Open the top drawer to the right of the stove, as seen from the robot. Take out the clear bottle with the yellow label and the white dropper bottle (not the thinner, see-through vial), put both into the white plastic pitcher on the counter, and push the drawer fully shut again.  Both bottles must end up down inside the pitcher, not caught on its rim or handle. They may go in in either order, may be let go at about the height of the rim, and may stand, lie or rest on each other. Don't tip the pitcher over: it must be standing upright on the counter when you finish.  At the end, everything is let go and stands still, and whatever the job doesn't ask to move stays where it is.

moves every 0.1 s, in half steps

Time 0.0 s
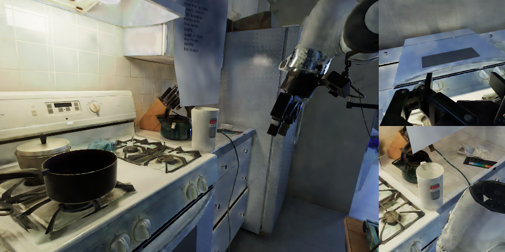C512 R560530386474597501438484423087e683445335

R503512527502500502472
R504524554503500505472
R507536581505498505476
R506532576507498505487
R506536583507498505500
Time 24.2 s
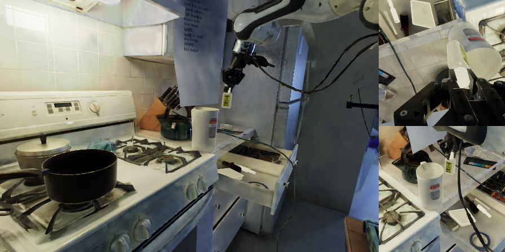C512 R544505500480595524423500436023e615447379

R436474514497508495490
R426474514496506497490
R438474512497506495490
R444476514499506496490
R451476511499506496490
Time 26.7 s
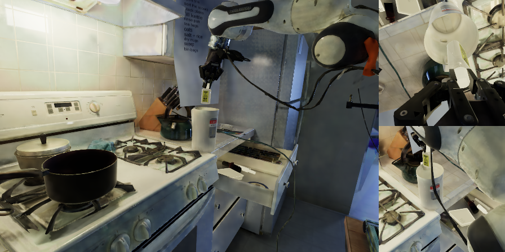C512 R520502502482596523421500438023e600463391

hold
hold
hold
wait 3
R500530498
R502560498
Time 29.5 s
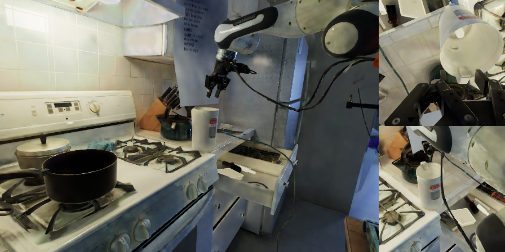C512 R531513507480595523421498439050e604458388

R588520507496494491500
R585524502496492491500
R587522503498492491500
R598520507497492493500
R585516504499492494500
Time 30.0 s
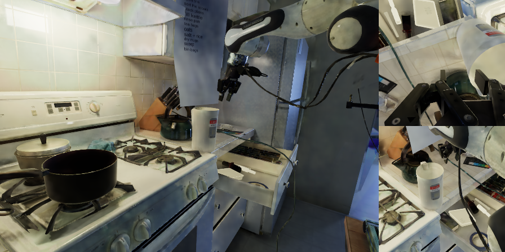C512 R546517511483597520422499438050e608456389

R584522506499492496500
R582532508499492496500
R587540513499492494500
R571536510501492496500
R565544511501492496494
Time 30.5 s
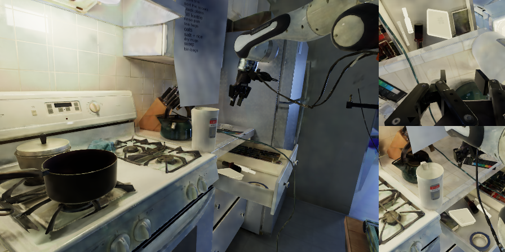C512 R560523514485597517423499436049e612454391

R561552512501492496494
R560562514499490496500
R549554512498492498500
R540564514498492498500
R531574518500492498500
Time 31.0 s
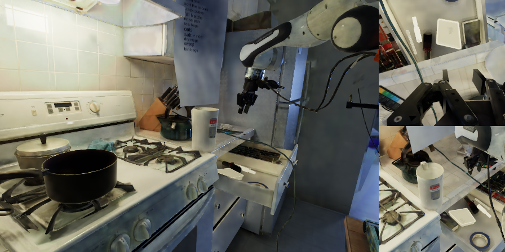C512 R571533517487598515425500434043e614455393

R528588522500490498500
R521576520500492498500
R521580520498492498500
R518584522498492498500
R520590524498492498500
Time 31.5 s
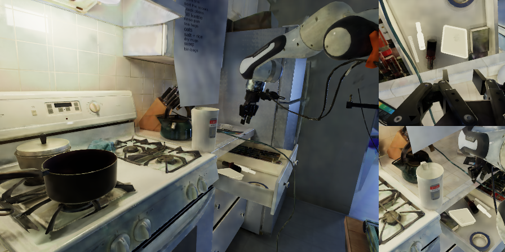C512 R576547519489599512427500432043e612459397

R516576523500492500500
R516580523500492500500
R515582525500492498500
R517590528500492498500
R513574525500492498500
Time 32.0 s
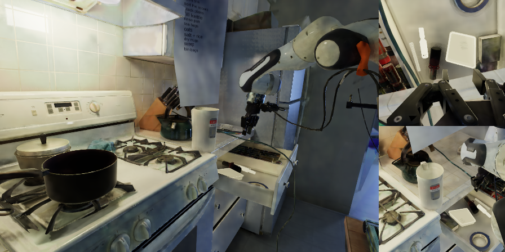C512 R580562522491599509428500430043e610464403

R513578527500492498500
R514580531500492498500
R516588534500492500500
R512574531500492500500
R514578531500492498500
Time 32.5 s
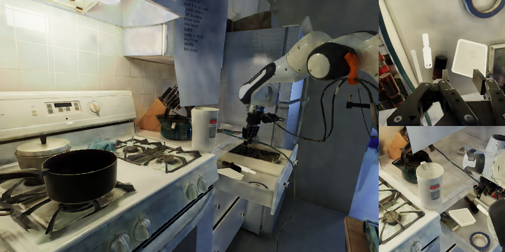C512 R585576524492599507430500429043e610471409

R512582533500492498500
R514590535500492498500
R510576533500492500500
R511578539502494500500
R509580547502494500500
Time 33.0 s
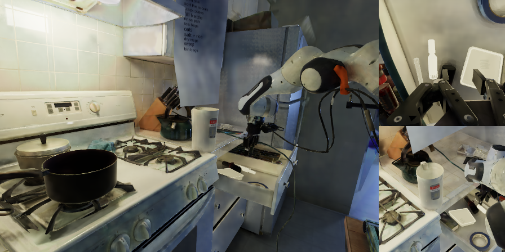C512 R588590528494600505432500427043e609480415

R509584551502494500500
R507574548502494502500
R505568548504494503500
R501558547504496503500
R499550545504496503500
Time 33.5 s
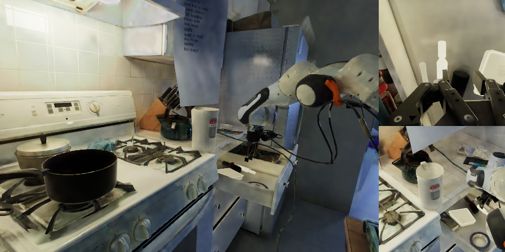C512 R591602534495600505432500426043e611491421

R498542540
R497538534
R497532528
R495528524
R496524522
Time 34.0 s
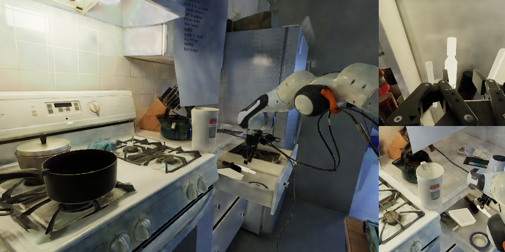C512 R592607538495600506433501426043e612498424

R496524520
R497524516
R498520512
R497514507
R495510505
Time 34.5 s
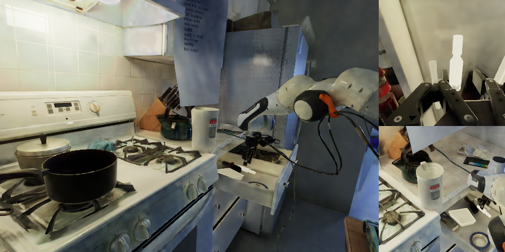C512 R592610541495600507433502426043e614502426

R495506503
R496506501
R498504500
hold
hold
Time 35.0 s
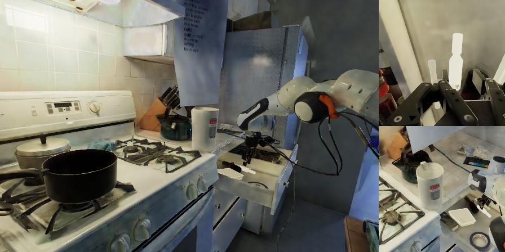C512 R591610541493600506433500426043e615504426

hold
hold
hold
R500530500
R500560500
R500586502
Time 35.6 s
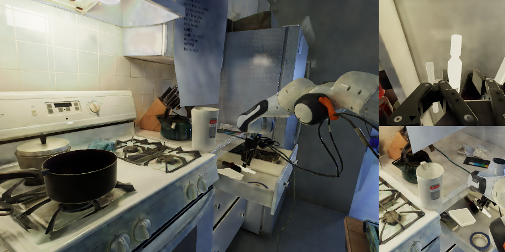C512 R591614540493600504434499425043e615506427

R501578506
R502552513
R499524516506502499500
R499506518506502499500
R497504514506502499500
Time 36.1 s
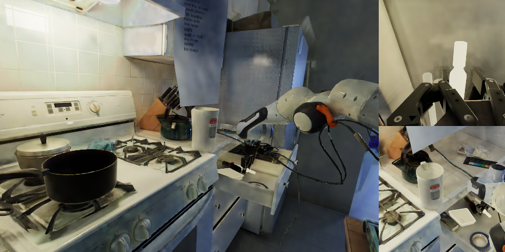C512 R591622540493600504434498425043e616512428

R498504510506502499460
R498506508504502499460
R500504508504502499460
R501504504502502498470
R502506502502502498476
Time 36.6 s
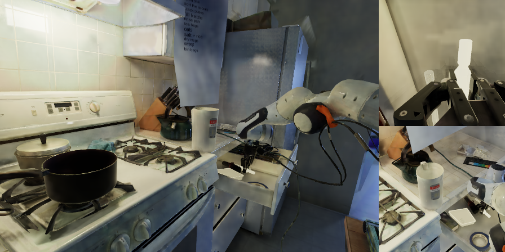C512 R591622541493600505434499425023e616513428

R502506500502500498476
R502506500500500498476
R502506498
R503504496
R503504496
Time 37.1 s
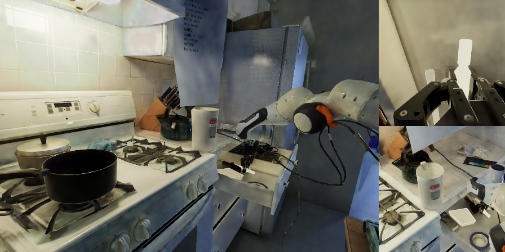C512 R591622541493600506433500425023e616512428

R503504496
R505458493
R510410490
R503370464
R492338435
R493366431
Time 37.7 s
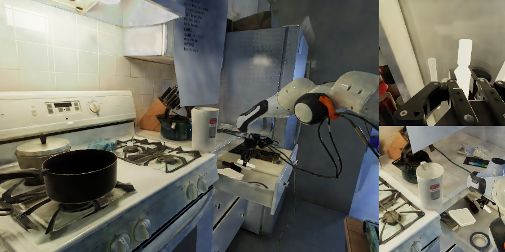C512 R590610541494599508433502425023e615503426

R493360419499498506490
R500356414502498509490
R502340415506496513490
R508370426504496513490
R504362425505494515490
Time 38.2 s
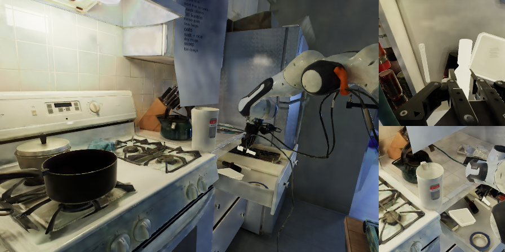C512 R586588534489599512433502426023e613480417

R494356426512492525490
R478342424518488532490
R479374431515490529490
R472368423514490531490
R468364423518490534490
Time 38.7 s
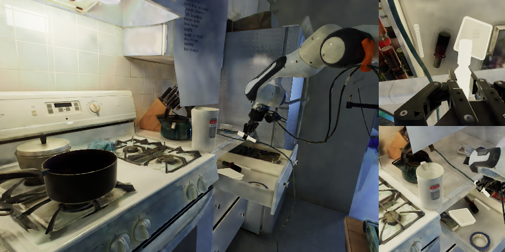C512 R581566529475594523435501424023e619463406

R458350421521488539490
R455336418523488539490
R473376428515490529490
R477374428517490530490
R475370432518488532490
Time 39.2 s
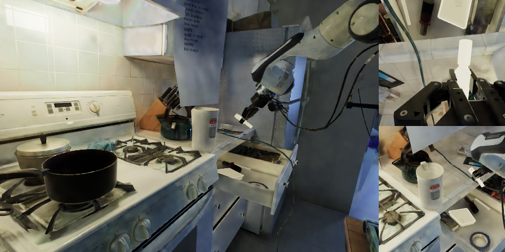C512 R571543522457584533439499421023e626450394

R460358431523488537490
R451348429527488540490
R433354426529488540490
R419366425529488538490
R415400433523490529490
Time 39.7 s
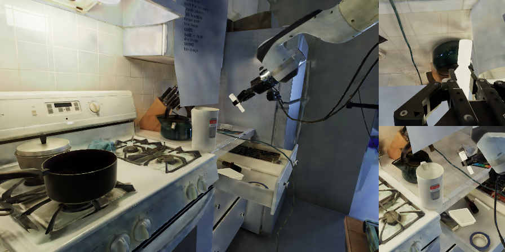C512 R557519514437566542443499418023e631443383

R418428441517492520490
R422448450511494514490
R444462463508494510490
R441468468508494510490
R434470475510496512490
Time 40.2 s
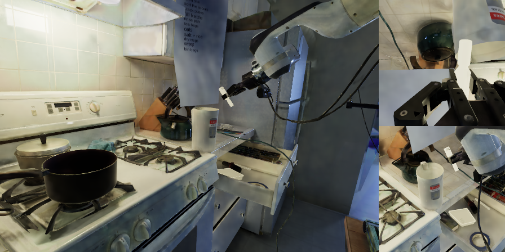C512 R542513507432559544445499416023e630442380

R423472479510496512490
R432478485510496510490
R436482492509496508490
R445484498509498508490
R451484499509498508490
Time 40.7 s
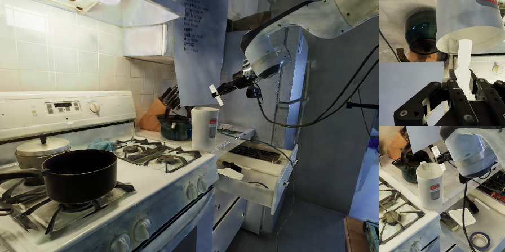C512 R529512504429555545446499416023e626443381

R457482500509498508490
R464482499507496507490
R469482500507498505490
R475482501507498505490
R478482500507498505490
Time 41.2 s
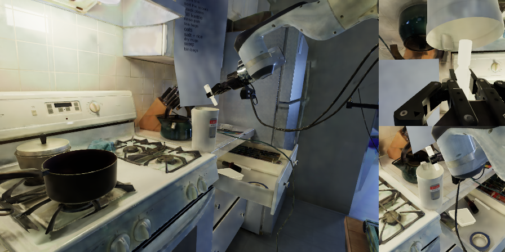C512 R523512503428553545446499416023e623445382

R478482500507498505490
R478480500507498505490
R482480499505498505490
R488482500505498505490
R494482501506498503490
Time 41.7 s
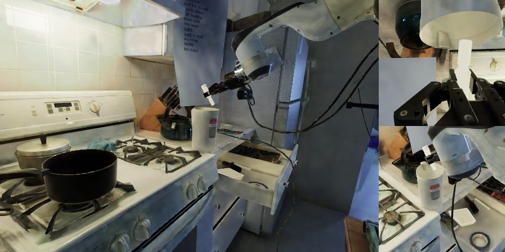C512 R520512503428552545446499416023e622445383

R498482502506498503490
R498482502506498503490
R498482500506498503490
R498484500
R500488498
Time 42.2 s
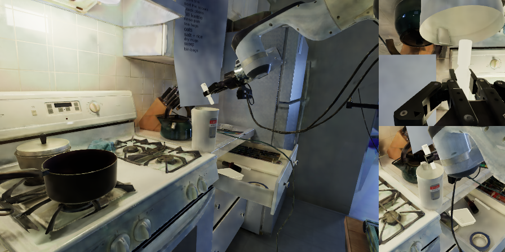C512 R520510503427550546447500415023e622446383

R502492498
R504496499
R505496497
R503498496
R503498496
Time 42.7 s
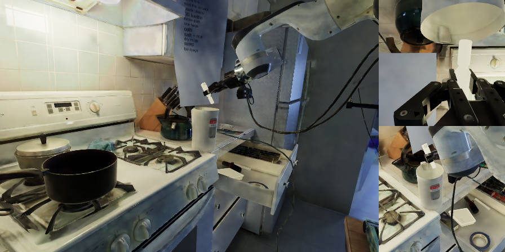C512 R520510503427550546447501415023e622446383

R503498496
R503498496
R501498496
R501500494
R501502494
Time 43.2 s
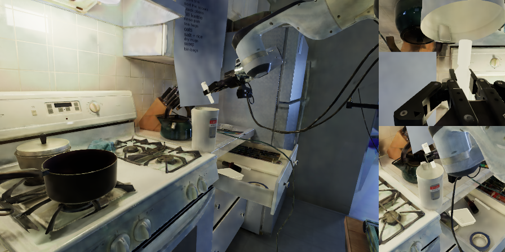C512 R520509503427550547447501415023e622445382

R501504496
R503504496
R503504496
hold
R498530498
R496558499
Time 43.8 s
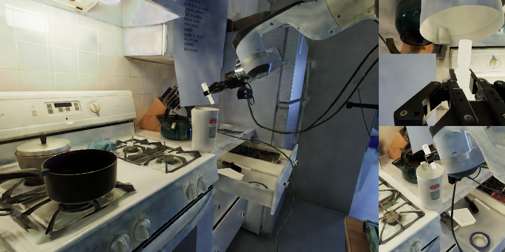C512 R520511503427550546447500416023e622446383

R494582501
R491588504
R490584508
R489558512
R489532514
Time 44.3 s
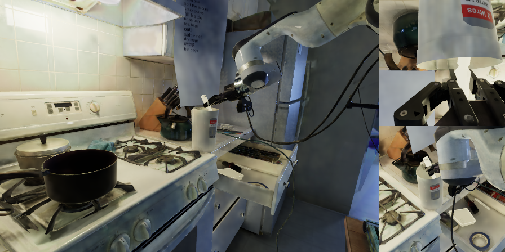C512 R521524501427551546447500415023e620447385

R489510514502498500527
R489500516502498500527
R522468494502498500527
R556440474502498500517
R577430460502498500508
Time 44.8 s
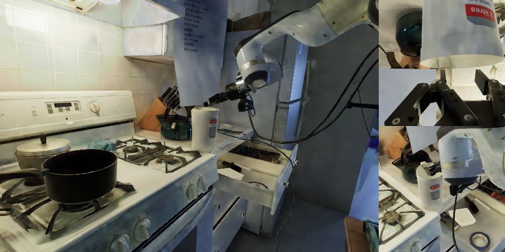C512 R524521501427550547446501416050e622446383

R588430444
R590440434
R568462442494496501500
R570498446491496496460
R574528453487498491460
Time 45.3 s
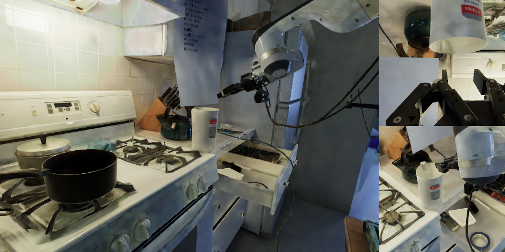C512 R537511494427549548446502416040e633439373

R584548455486498487460
R566540464488498489464
R566542466487498491475
R565546468489498492485
R571556469488498489495
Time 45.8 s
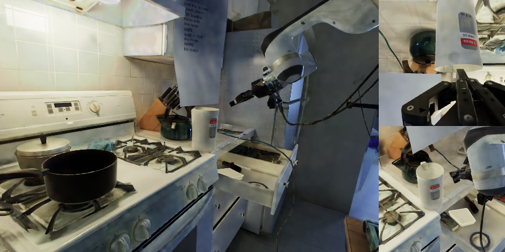C512 R550520489431556545446502416000e637438368

R558548473489498492500
R560548473490498490500
R562550473490498490500
R569556471490496490500
R558544475491498492500
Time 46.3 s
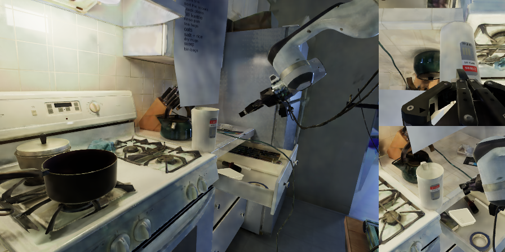C512 R561531485435563542446501416000e640437367

R560546475492498490500
R564548476492496490500
R570554473492496488500
R559544477494496491500
R561544477494496491500
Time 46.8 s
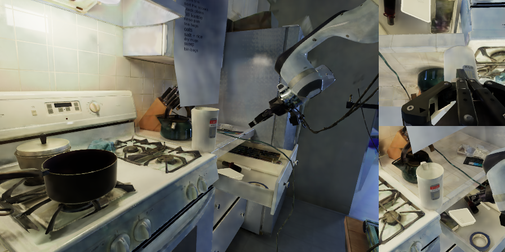C512 R572541482439569540445500416000e642437366

R562546475494494489500
R570552475492494488500
R559542479494494491500
R561544479494496491500
R563546478494496489500
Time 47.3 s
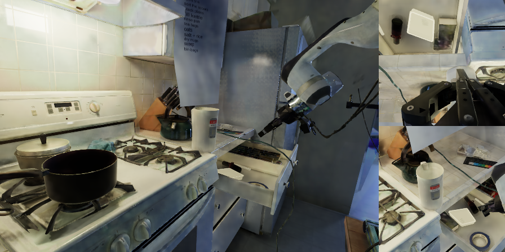C512 R583551478444574536446500416000e643437367

R570554477494496489500
R557544480494496491500
R561546481494496489500
R562550484494494489500
R571558481492494486500
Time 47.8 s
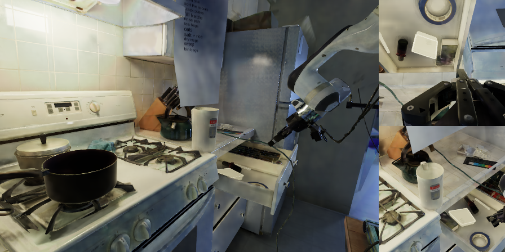C512 R595560474448579534446500416000e644437367

R560552487494496489500
R562556488492496488500
R562560488492496488500
R570566487492496488500
R559556489492496488500
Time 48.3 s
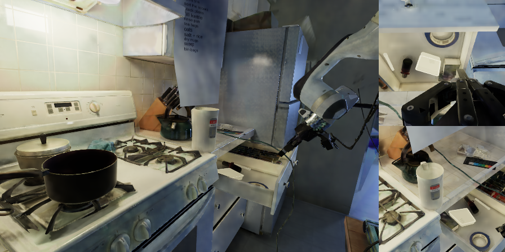C512 R606570470454583530446500416000e644437370

R559560491492496488500
R558564493492496488500
R565574492491496486500
R556564497492496488500
R544572503494496491500
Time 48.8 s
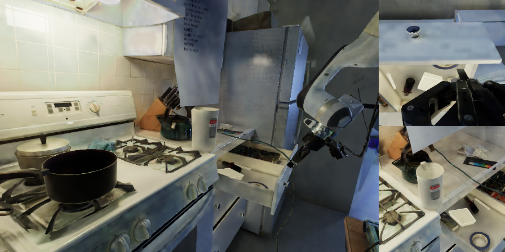C512 R616581467459587526447500415000e641439376

R537582509495498493500
R532590514
R526580521
R517576528
R508568532
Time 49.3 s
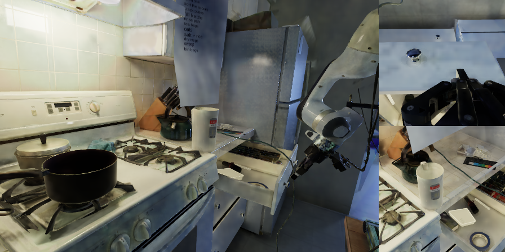C512 R620594465461589524447500415000e637443386

R502560533
R500554531
R501546529
R499540526
R499534524
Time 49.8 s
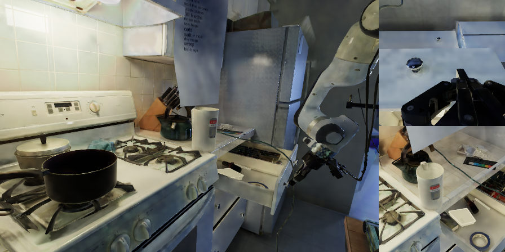C512 R621601467461589524447500415000e633448394

R499530524
R498530522
R498528522
R498526520
R499520518
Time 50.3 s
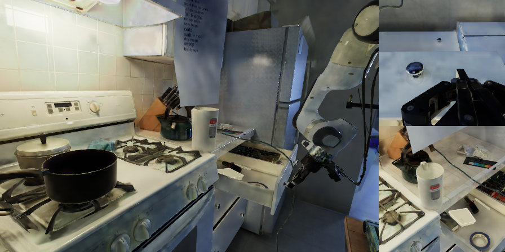C512 R620605468462589524447500415000e632450397

R499514516
R499510516
R499508516
R500508512
R500508508
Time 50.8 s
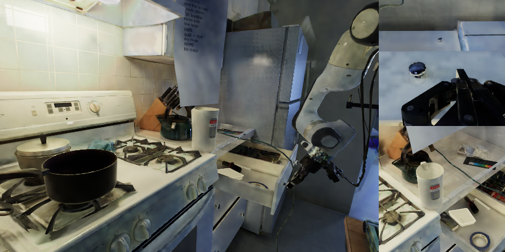C512 R620606470461589524447500415000e631451399

R501506504
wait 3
R498496498
R498496498
R500496498
R500496498
R500496498
R500496498
R489498504
R477498512
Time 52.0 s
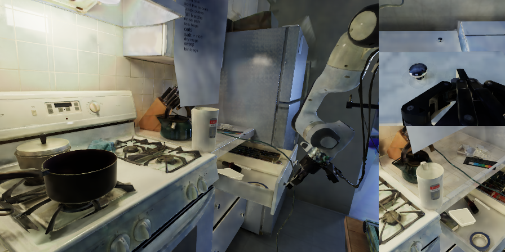C512 R620607471461589524447500415000e631452400

R468498518
R463500523502500500500
R456506528
R453510530500504500500
R437514541500504502500
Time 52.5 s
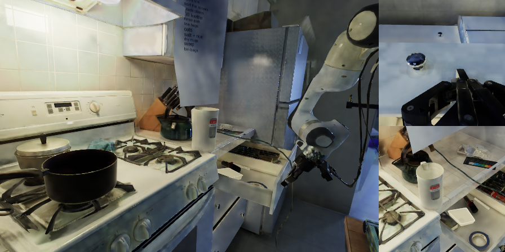C512 R615606474459588525448501414000e630453400

R419516551
R405516561499504504500
R395518567501504504500
R400520564
R402522562500504502500
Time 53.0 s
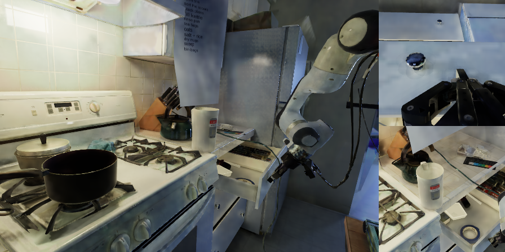C512 R600606482455585527449500414000e625457403

R405522561500504502500
R406524563
R427522553
R425524553500506498500
R424524555500504498500
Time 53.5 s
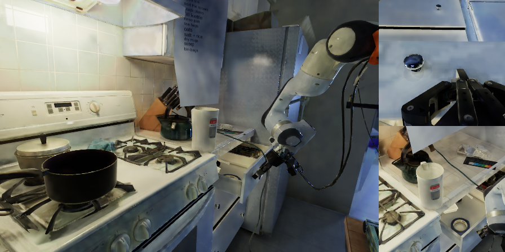C512 R586607491452583528449500414000e620462407

R420524558500504500500
R431522552
R424522555500504500500
R420524558500504498500
R415524561502504498500
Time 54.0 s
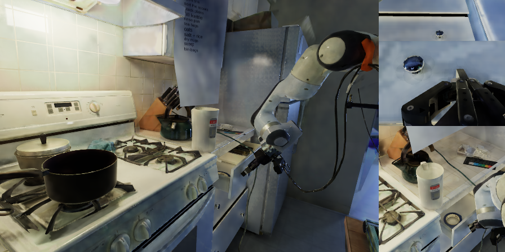C512 R573608499450581529448499414000e615468410

R427524553
R422524554
R418526557500502498500
R425524553
R422524554502502498500
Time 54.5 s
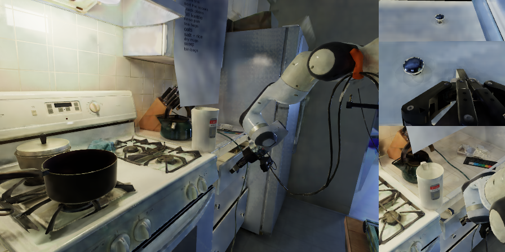C512 R561609507448580530449499414000e610476412

R422526554
R429526549502504498500
R434524546
R443524540
R452522536
